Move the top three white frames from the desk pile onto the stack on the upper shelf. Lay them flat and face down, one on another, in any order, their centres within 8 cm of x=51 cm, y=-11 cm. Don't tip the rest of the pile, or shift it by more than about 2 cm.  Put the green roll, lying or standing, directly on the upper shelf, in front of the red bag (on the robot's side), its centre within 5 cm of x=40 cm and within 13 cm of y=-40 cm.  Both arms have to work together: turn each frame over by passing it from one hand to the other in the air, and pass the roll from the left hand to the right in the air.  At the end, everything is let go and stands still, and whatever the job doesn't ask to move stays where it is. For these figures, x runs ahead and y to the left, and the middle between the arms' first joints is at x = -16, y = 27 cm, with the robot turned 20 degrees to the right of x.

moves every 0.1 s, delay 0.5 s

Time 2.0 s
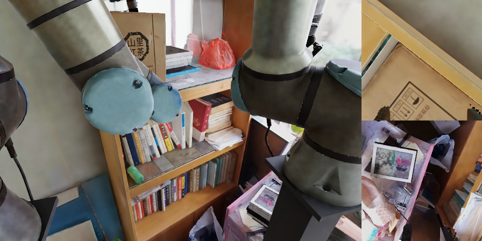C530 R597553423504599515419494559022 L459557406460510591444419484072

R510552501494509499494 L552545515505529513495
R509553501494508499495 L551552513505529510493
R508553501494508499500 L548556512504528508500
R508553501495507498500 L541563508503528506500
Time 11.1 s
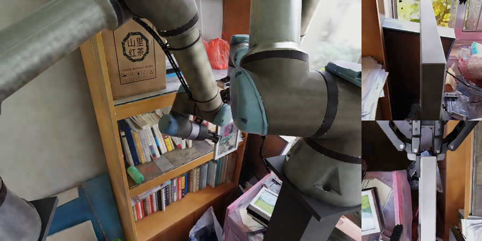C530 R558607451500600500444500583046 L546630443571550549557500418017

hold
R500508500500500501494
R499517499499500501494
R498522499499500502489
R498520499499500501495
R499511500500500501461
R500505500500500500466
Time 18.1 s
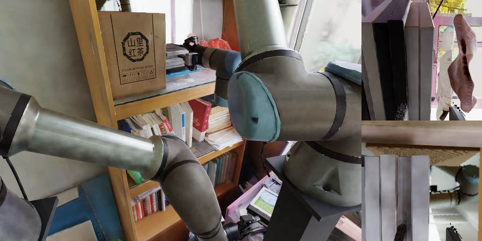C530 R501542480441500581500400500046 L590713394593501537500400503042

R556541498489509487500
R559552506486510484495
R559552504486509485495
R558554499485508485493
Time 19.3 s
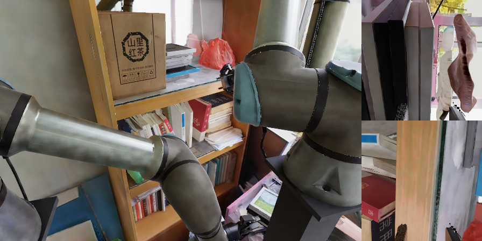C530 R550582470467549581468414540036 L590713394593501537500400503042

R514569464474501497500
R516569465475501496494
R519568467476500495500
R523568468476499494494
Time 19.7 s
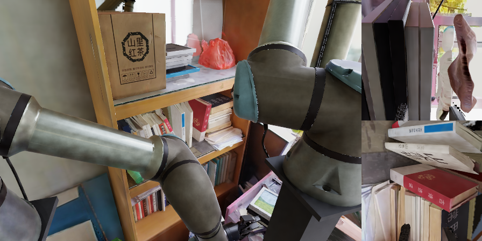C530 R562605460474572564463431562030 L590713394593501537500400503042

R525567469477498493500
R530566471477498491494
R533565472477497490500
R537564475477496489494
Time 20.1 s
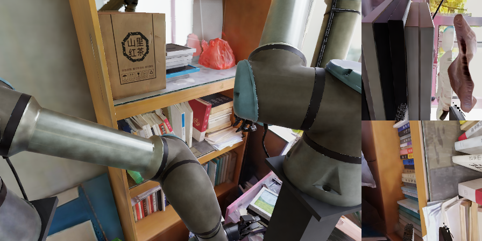C530 R568630447479590538461456581024 L590713394593501537500400503042

R540563477478495488500
R544561481478494486494
R546560483478493485500
R551557489479491483494
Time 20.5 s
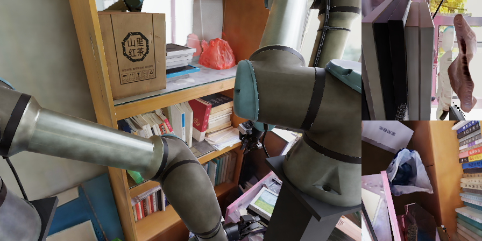C530 R578654437488599510456486589017 L590713394593501537500400503042

R553555493480490482500
R557551502480489480493
R558548507480488479500
R554539515483488478494
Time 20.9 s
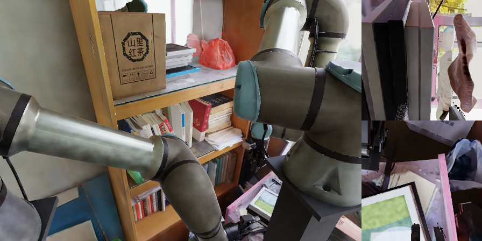C530 R594677429505598482450519585011 L590713394593501537500400503042

R548532518485488479500
R533520517490491485500
R522514512493493490500
R509506505497497496500
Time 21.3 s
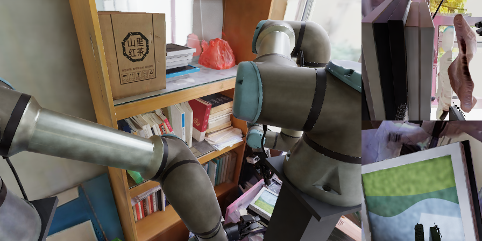C530 R614696430532586460449551569004 L590713394593501537500400503042

R504503502499499498500
hold
hold
hold
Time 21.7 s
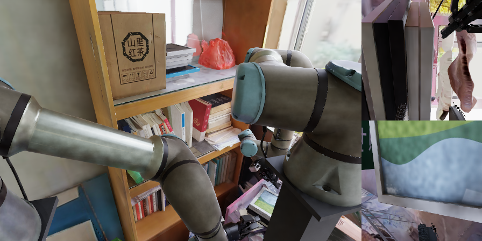C530 R628705435554571455454570554002 L590713394593501537500400503042

hold
R505505495 L501500501
R510511490 L502500502
R515518483 L504501504
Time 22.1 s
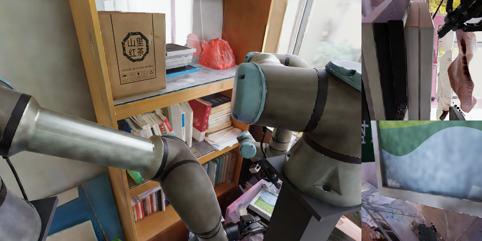C530 R629706436556569454455572553002 L590713394593501537500400503042

R517520481 L503502504
R510515483 L502503505
R502509487 L502503505
R492503488 L502503505
R489502486 L502503505
R486500485 L501502504
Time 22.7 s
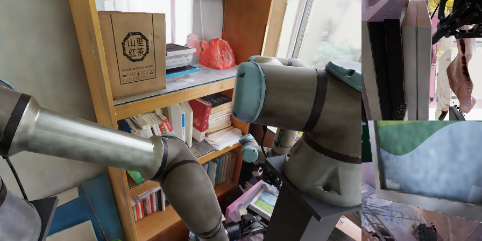C530 R634710431556570455455571554002 L592713395593500537499400503042

R485500486 L501502503
R484500486 L500503502
R485499487 L500503502
R487499488 L498503501
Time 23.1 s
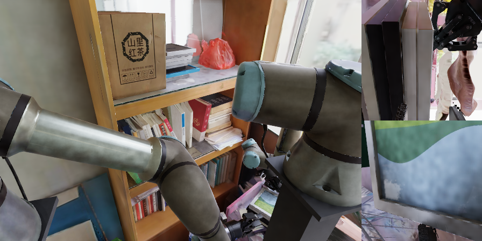C530 R633713427556569454455571554002 L593713397593500536499400503042

R488499489 L497502500
R493499495 L497502500500500501460
R497499498 L498501501500500501460
R499491505 L499500501500500500460
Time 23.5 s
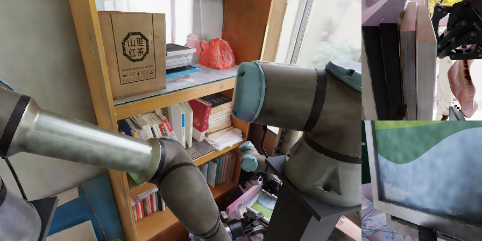C530 R628713421556569454455572553002 L595713398593500537499400503042

R499483507 L499501500500500500475
R496473510 L499501500500500500483
R494468511501500501499 L499501500500500500483
R483460510504501504499 L496492502500500500483
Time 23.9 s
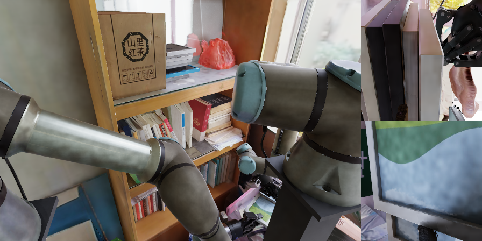C530 R625713418556569454455572553002 L594713398593501536500400503025

R475454508507502507499 L493483504
R467448507509502509499 L483476515503500503490
R465445508510502510499 L478473526507501505490
R464444509510502510499 L465475540511501508490
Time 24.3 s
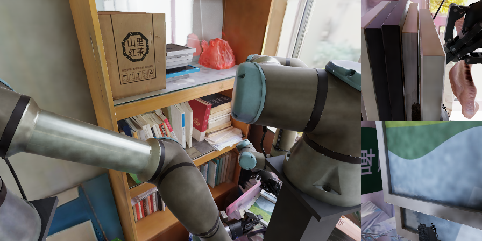C530 R624705421555570454455571554002 L594713398593501536500400503017

R464444509511503510499 L460475546513502510490
R464444511510503510499 L455476551514502511490
R463444512510503510499 L456476550514502512490
R463445517509502509514 L456475551515502511490
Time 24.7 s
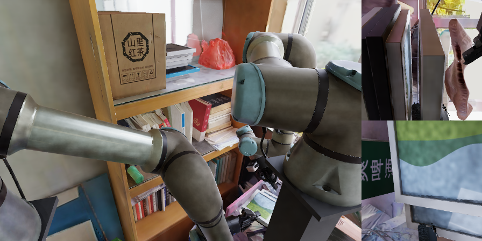C530 R613687423547579460449561561002 L588707402593503536503400499017

R463446518509502509507 L455475551515502512490
R463447521509502509514 L458468547518502514490
R463447522509502509500 L460462542520503516490
R463448523509502508514 L471454529523503518490
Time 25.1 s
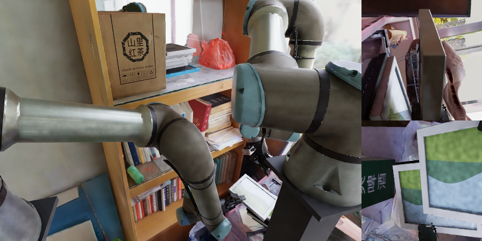C530 R600667426534589469445546570002 L573699419593509535516403483017

R463448524508502508508 L478452521524503519490
R463448524508502508515 L487449511525503520490
R463448524508502509508 L488448510525503520490
R463448523508502509515 L490444507524504520490
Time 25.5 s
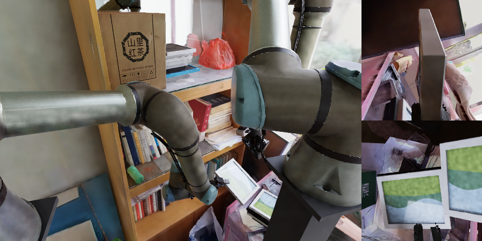C530 R587648433523595479443531576015 L557688435592518535532413462017

R463448523508502508508 L491440506524504520490
R467454521507502507513 L495433504524504520490
R471460519507501506506 L496430502525503519490
R480472513505501505507 L498434501522503517490
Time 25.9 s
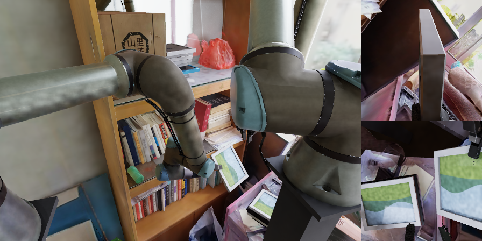C530 R574629442512599488442517580030 L550671441587529539548439438017

R486480510504500503500 L497440501519503515490
R494491504 L499457501513502511490
R497496502 L499470500509501508490
L501487500504500503490
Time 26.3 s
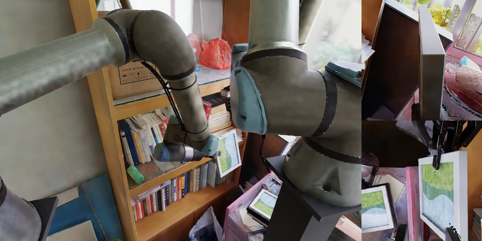C530 R562612449503600497444504582043 L547648443580538545557474422017

L501493500
L502498500
hold
hold
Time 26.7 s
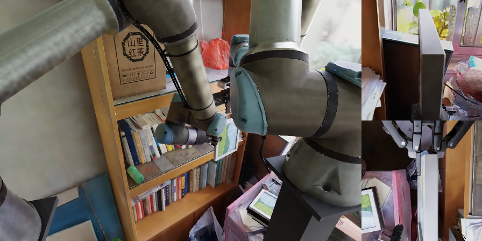C530 R558607451500600500444500583045 L546632443576541551557498418017

hold
hold
hold
R499508500499500501494
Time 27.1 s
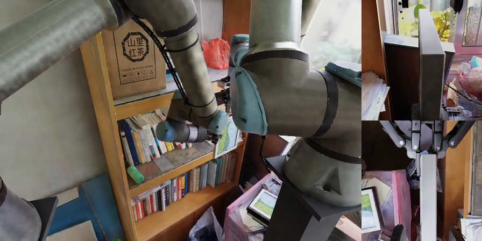C530 R558607451500600500444500583045 L546630443575541552557500418017

R498516500499499501494
R498521500499499501489
R498520499499499501495
R499512499499500501461
R499506499499500501466
R501501500500500500466
R501501500500500500483
R501501500500500500485 L500500500500501500533
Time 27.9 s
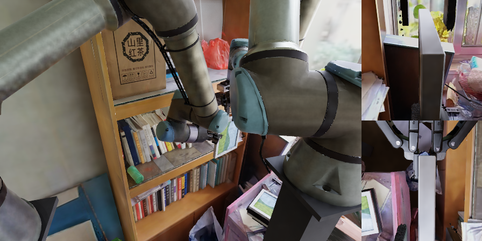C530 R557613452499600500443500582035 L546630443575541552557500418017

R501501500500500500485 L500500500500501500533
R501501500500500500484 L493501495500501500533
L486502492500499500523
R503490500502501500490 L476509484499499499510
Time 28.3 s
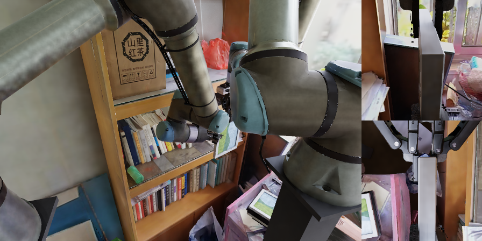C530 R557614451498600499443500582016 L546630443575541552557500418017

R506479501505501499490 L471515481497499497500
R512456501511503498490 L479536483490498491500
R516443501515504498490 L489553488484497487500
R520429498519506498490 L499565493481496483500
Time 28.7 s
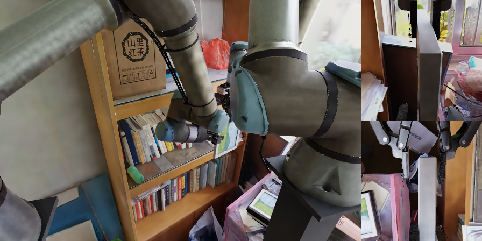C530 R557614452498600499443500582016 L544630442576541551556500417051

R520427495521506497490 L499563494481496483500
R520424490524507497490 L500564494481496483500
R519425488526508497490 L500564494481496483500
R518424487529509498490 L501564492481496483500
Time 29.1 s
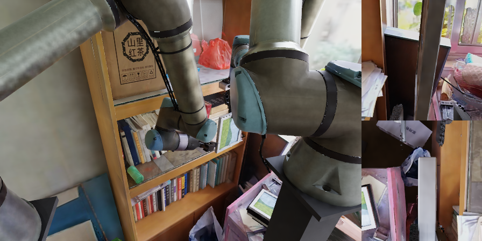C530 R561602452500599510445492583016 L538640436578539549558486419050

R517425487530509498490 L503563490480496483500
R515426493532509499490 L510560485480496483500
R514428500533508499490 L515557481480496482500
R502437511532505505490 L524552474480496482500
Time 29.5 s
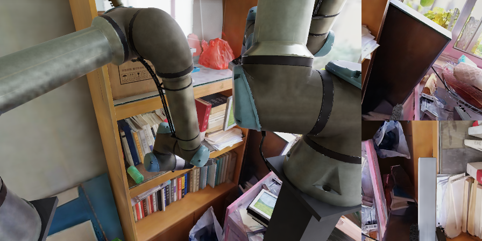C530 R568575449505593538452469582016 L538663434584532545555456429050

R491445517531501511490 L528548471480496482500
R470453520528494517490 L535540466481496484500
R459457518526490518490 L537534464482496484500
R447462516523484518490 L541528462484497485494
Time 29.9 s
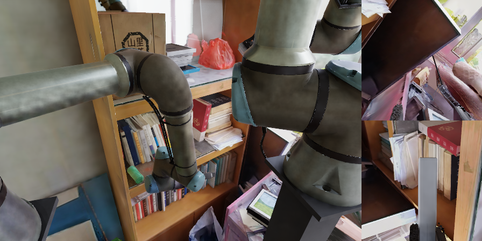C530 R574548446512571570459440569016 L541684430587523542545429446050

R444465515522482518490 L542526461484497486494
R440476513518478518490 L543525461485497487492
R439486511515476518490 L542525461484497486500
R441504507510475516490 L542525462485497486500
